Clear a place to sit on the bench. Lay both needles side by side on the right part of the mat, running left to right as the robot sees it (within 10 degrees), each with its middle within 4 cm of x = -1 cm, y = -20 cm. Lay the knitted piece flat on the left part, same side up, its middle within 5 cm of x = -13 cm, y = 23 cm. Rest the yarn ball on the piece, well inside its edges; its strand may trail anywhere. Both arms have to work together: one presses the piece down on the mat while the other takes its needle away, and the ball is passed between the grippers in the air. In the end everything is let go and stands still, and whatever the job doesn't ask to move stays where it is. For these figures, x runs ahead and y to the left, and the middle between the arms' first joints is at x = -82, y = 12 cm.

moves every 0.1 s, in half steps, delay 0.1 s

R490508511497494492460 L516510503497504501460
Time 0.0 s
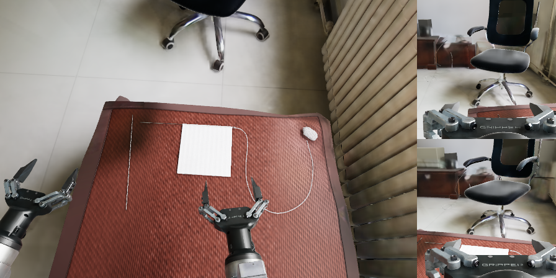C566 R511652298489529595599501511103e518644136 L414648306522526594597497478104e385644146

R480516523496488485460 L532518507496506503460
R471524537494482477460e582496551 L550528511496510505460e463498531
R466532543492478471460e593492565 L560536514494512504460e452498539
R477518529495486482460 L540524509496508503460
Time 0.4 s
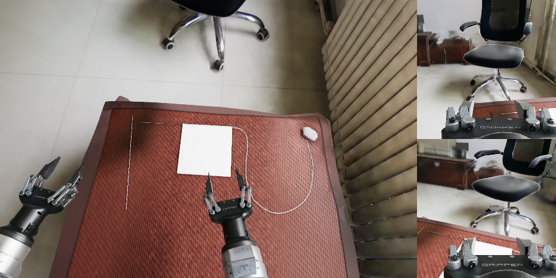C566 R507656303485534593597489520056e526644143 L421652307526529592596498473056e382644150

R473522527494486484466 L543524508495508502460
R466530537493480474482 L554532513494510504465e478500540
R481518531496486480493e540490551 L541522511496508503478e469496536
R479520530495486482500 L540524509496508505493
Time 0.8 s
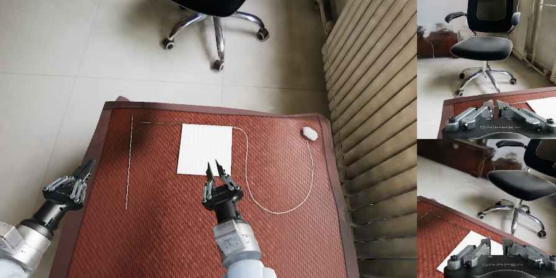C566 R501660310480540589592475532017e536642154 L430658309531532589595499467003e378644156

R469532536492482476500 L554532513494510504500
R478520532495486482500 L542522509496508503500
R479522530495486482500 L539524510496508503500e484498537
R471532537493480474500 L552532512494510504500e483496548
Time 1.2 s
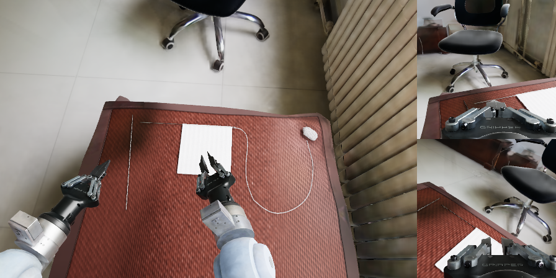C566 R496665316476546585583465542016e542640165 L439663311536536586592500462000e377645162

R479518530494486481500 L539522510496508503500
R482520531494488481500 L542524509496508503500
R471532537493482474500 L552534512494510504500
R481520531495486482500 L542524509495508502500e494496539
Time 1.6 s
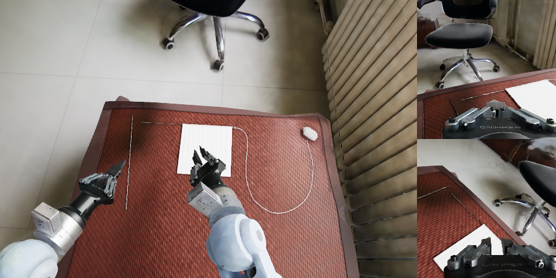C566 R491669323474554580571455554016e545637177 L448669312540540583590500456000e376644169

R483522530495486482500 L539524510496508503500e491494542
R475532537493480472500 L549534513496510505500
R479520530496486480500 L540524509496508503500
R479520530495488482500e480488550 L539524510496508505500
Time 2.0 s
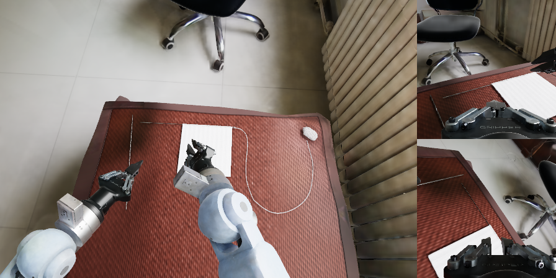C566 R486674329474561575557447563016e545632191 L457674314544543579587500451000e376644178

R472534535492482476500e473482565 L551534514494510504500e506492552
R474518530494486484500 L542524509496508503500e498492546
R484522532495486482500 L535528510497508505500
R475534537493480474500 L547536514494510504500
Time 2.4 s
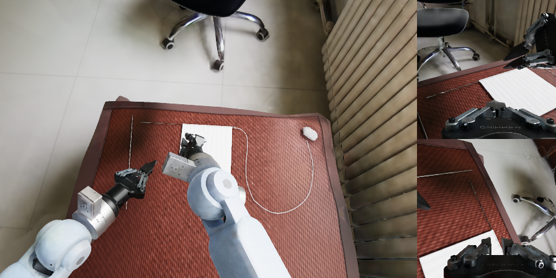C566 R482678335475567570542443570016e542629201 L465680316548547574584501446000e378643185

R479520530495486482500 L539524510495508502500
R484520528495488482500 L532524511496506503500e505490540
R484532528493486479500e463478549 L537532511496508505500e504486546
R476522531495486482500e458478549 L537530511496508505500
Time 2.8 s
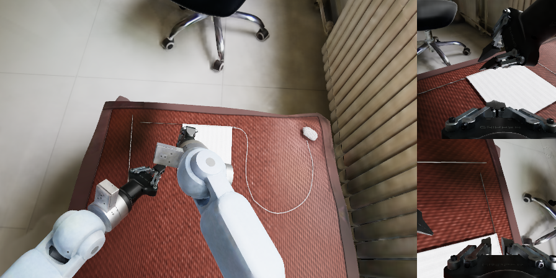C566 R478684341478574564525441576016e537623212 L473686318551550570581500441000e381642192

R488524525495492487500 L529524510
R495524520496494489500 L523520507499502502500
R490518515497494492500 L516520503e498490526
R494516513498496495500 L513512504500502500500e491488527
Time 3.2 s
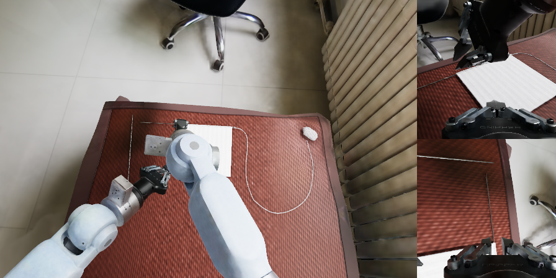C566 R474687346481577561515441579016e531620220 L479691319552552568579500439000e383641197

R495514511498498495500 L509512504
R497512510498498495500 L509510504499502502500
R493510510500496496500 L512510503
R495512511 L511508505
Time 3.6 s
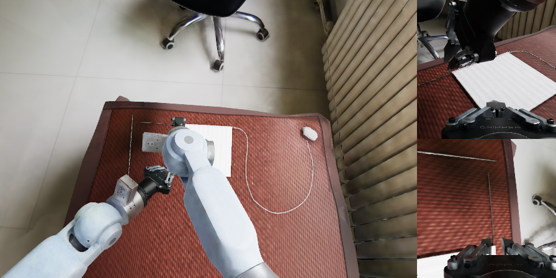C566 R473690349482578560511441580016e527618223 L481693320552553567579500438000e383639201

R494510508499498497500 L510508503e495490520
R498506504e497488512 L506504501e491490518
Re503490508
R504502500
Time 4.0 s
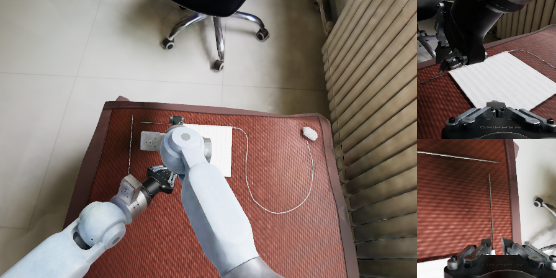C566 R472691350482578560509441580016e525617225 L482694320553553567578500438000e383638203

R504502500
hold
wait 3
R500504504 L500504500
R499510506 L500510500
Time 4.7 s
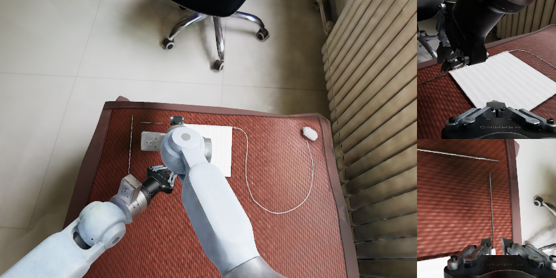C566 R473692350483578560509441580016e525616225 L482694321553553567578500438000e383638204

R493508505 L500510500
R491510505 L503510499e495494511
R490510506 L505510498e494492513
R491510505 L500510500
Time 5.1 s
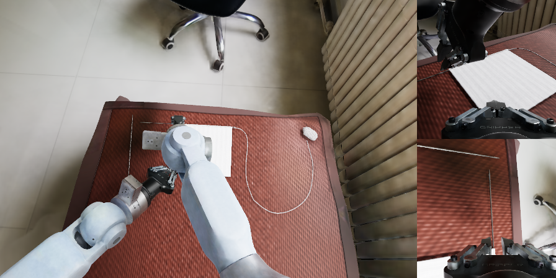C566 R473693352483578560509441580016e524616226 L482696321553553567579500438000e383638204

R493508505e494486513 L501510498
R492510507e493486514 L500510500
R497508505 L503510499
R496510505 L504510497
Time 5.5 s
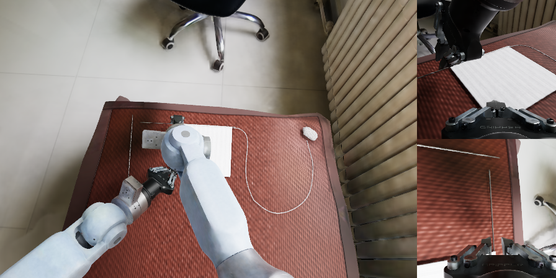C566 R472695353483578560509441580016e522614228 L482698321552553567579500438000e382637205

R490510506 L504510497e497494510
R492510507 L502512496e495492511
R493510505 L499516497
R500500500 L500500500500500500500
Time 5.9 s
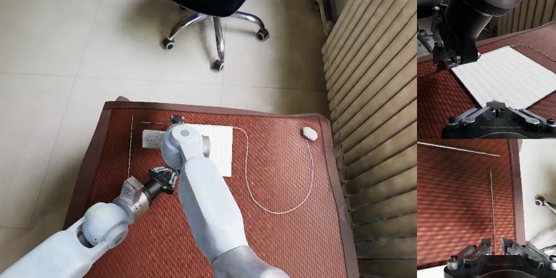C566 R472697354483578560509441580016e520613229 L482699321553552567578500438000e382636207

R500500500 L500500500
hold
R496502500
R491498500 L501504498
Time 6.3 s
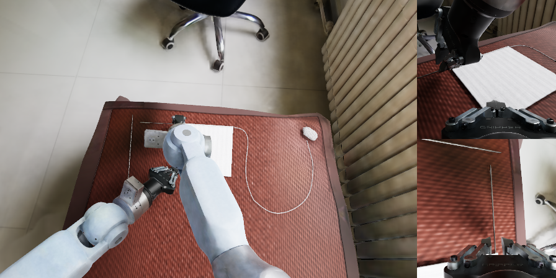C566 R473698354483579560509441580016e519613229 L482699321553552567578500438000e382636207

R491498500 L501508498
R493498501 L500508500
R494498499 L499506497
R496498500 L499506497
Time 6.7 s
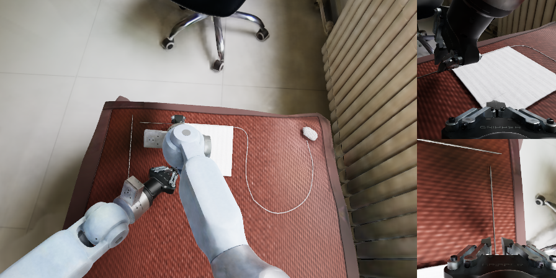C566 R472698354483578560509441580016e519613229 L483699322553552567579500438000e382636207

L499506497
L499506497
L499506497
L499504497
L499504497
L499504497
L499504497
L499504497
L499504497
L499504497
hold
R506502501
R510504503500498500500
R512504503
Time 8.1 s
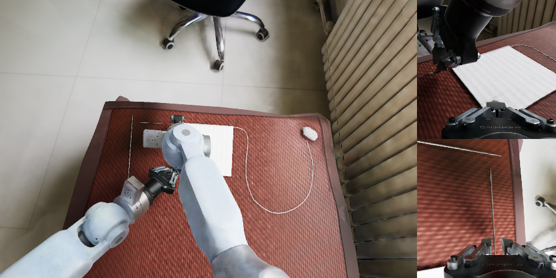C566 R472698354482578559509441580016e519613229 L483699321553552567579500438000e382636207

R518502504
R520502505501498498500
R518502504
R513508504
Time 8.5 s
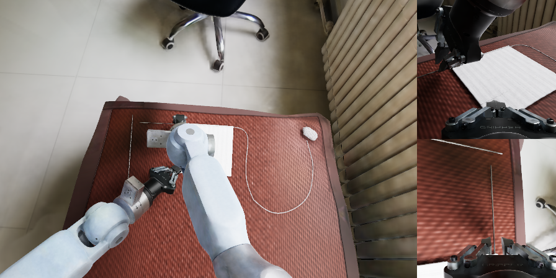C566 R473698355481578559507441580016e519612229 L483699321553552567579500438000e382636207

R505512504e495488511
R503514504e492486512
R505514503
R500500500500500500500
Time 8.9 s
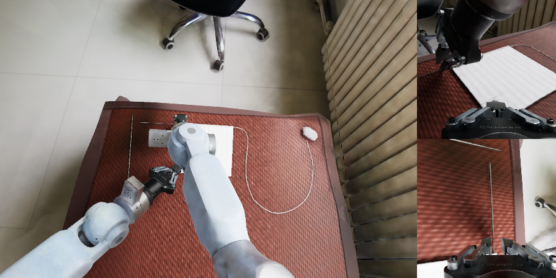C566 R473699356481578560507440580016e519611231 L483699321553552567579500438000e382636207

R500500500
hold
hold
R503508499
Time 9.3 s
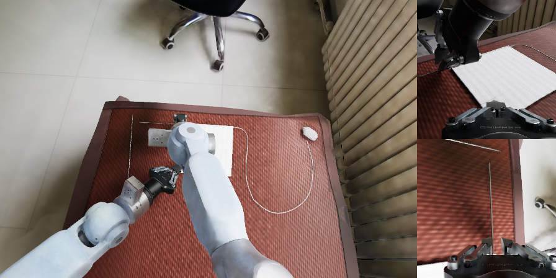C566 R473699357481578560507440580015e518610231 L483699321553552567579500438000e382636207

R502516496
R503520495500500500484
R505524494498500499484
R507518495498500499492
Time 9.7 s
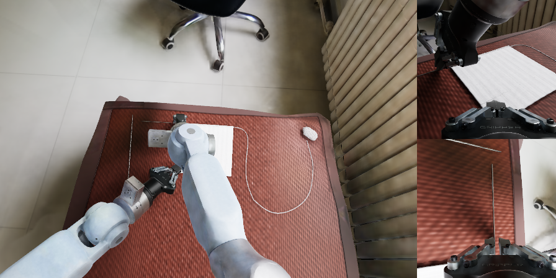C566 R472700357480577561507440579005e517611231 L483699321553552567579500438000e382636207

R508514493
R508502493
R508488493
R507468495
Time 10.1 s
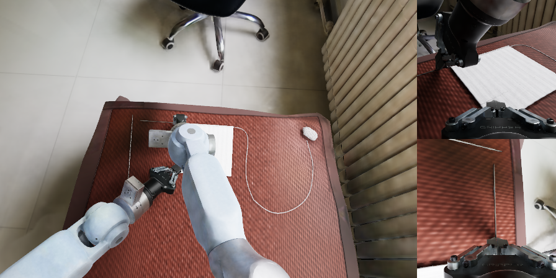C566 R473700357480578560507440580002e518610231 L483699321553552567579500438000e382636207

R501450498
R495464502
R494484504
hold
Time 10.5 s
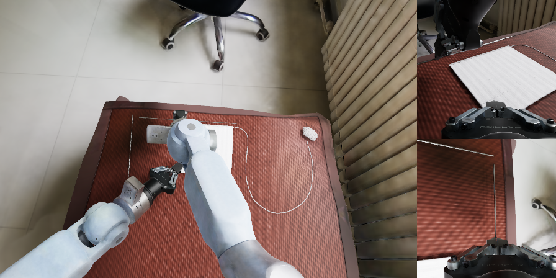C566 R473694356481578560507440580002e523610230 L483699321553552567579500438000e382636207

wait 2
R513476500
R524454501503500499498
R548450506
R558462504504498500498
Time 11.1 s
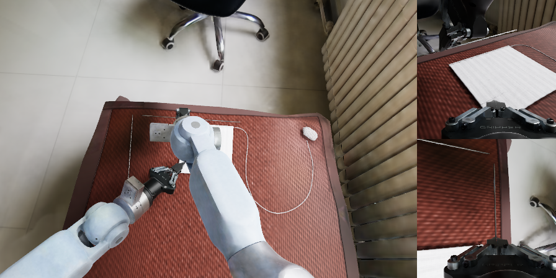C566 R477689356481578560507440580002e528609230 L483699321553552567579500438000e382636207

R567470504504498500498
R568482502 Le491494509
R566492501503498499498 Le490492511
R571496501503498499498
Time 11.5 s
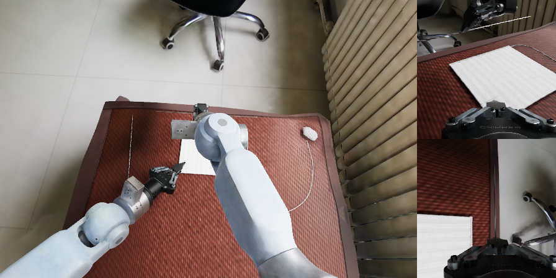C566 R490684357480576562506438578002e537608227 L483699321553552567579500438000e382636208

R575502501504498500498
R576504504
R578510500503500499498
R577512502 L498500499
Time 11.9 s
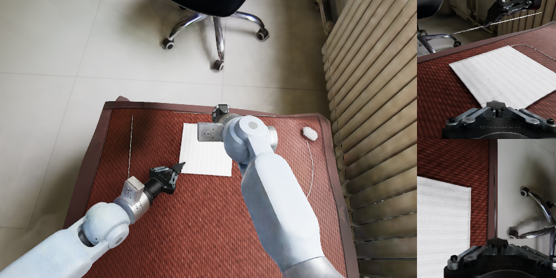C566 R504684357479574563504436577002e544607224 L483699321553552567579500438000e382635208

R578518500503500499498 L498498499
R578518500
R580524499503500499498 L500492500e488490510
R578526500 L500484500e485490513
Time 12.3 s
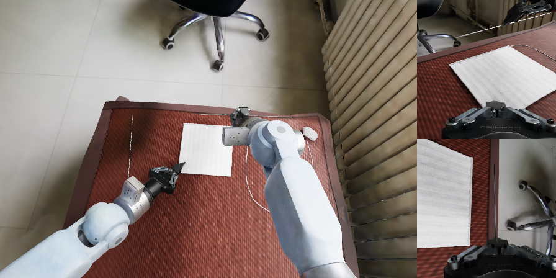C566 R518687357478573565503434575002e548606222 L482699321553552567579500438000e381635208

R579530498501500498498 L502480501
R574536498 L491460505493490501523
R565540498 L479440506485480504523
R539538497 L470432507483478503518
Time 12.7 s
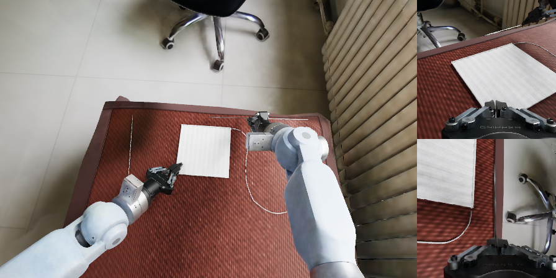C566 R532693357478572566503433574002e547606223 L479697320547558566582499443010e379634209

R525530499 L465438508484478501505
R511522501 L458452508483476503500e496490513
R506518501 L457460506483476503500e497486521
R507512499 L452462512486478506500
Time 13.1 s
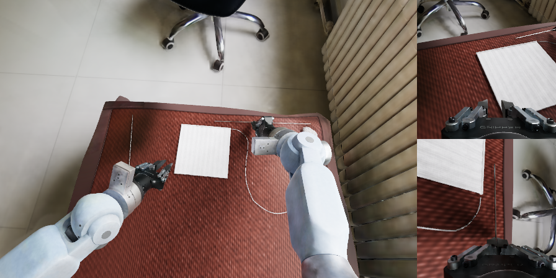C566 R535699357478572565503433575002e543606225 L469691319532571563591495459021e379634209

R505506498 L450468511485476504500
R503502499501500498514 L453474510483474503500
R502500501501500498509 L446476516484476506500e481458553
R504498500501500498506 L447482517484478506500e488462548
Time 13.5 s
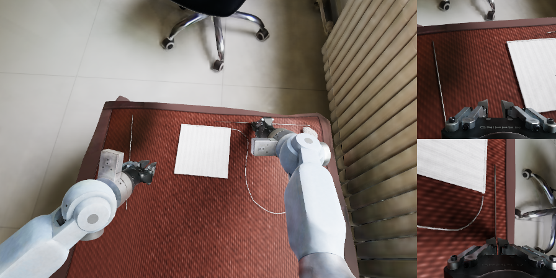C566 R535700357479572566503433574007e542606226 L458690318518582555597494477021e379631214

R505498498 L441488516483476507500
R505494494 L450494511484476506500
R504492493 L461496512488480503500e503476530
R503490495 L471496510490484502500e495470533
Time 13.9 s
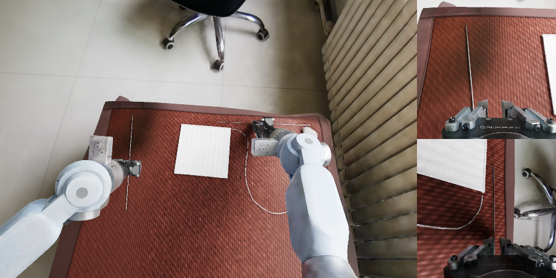C566 R536699356479572566503433574010e544606224 L446691318506589544600497494021e378626220

R501484494 L473500514496490505500
R504480491 L485504513497494501500
R504480491 L492506507497494501500e491476522
R499482493 L496500509500494500500e487468527
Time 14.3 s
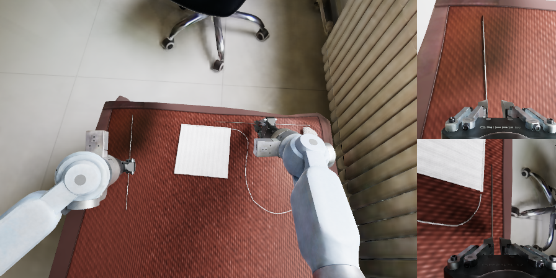C566 R537696355479572566503433574010e549606221 L441694318501592539600499501021e378623224

R498486495 L491496514502496501500
R503486495 L493500510500496500500
R504486493 L496500509498496499500e493472523
R505486494 L498498508498496499500e490464529
